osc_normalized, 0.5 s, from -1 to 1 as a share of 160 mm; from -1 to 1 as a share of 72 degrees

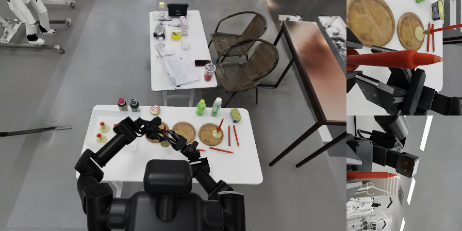R 480 18 236, 46 78 42, 86 -50 0, 25. L 488 32 174, -1 -77 -64, -100 1 1, 33. Camera -109 -12 1338, 55 0 -84, 3 -100 2

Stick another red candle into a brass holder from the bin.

[-0.086, -0.160, -0.016, -0.027, 0.015, 0.000, 0.42, -0.004, 0.009, -0.145, 0.001, 0.000, 0.049, 0.63]
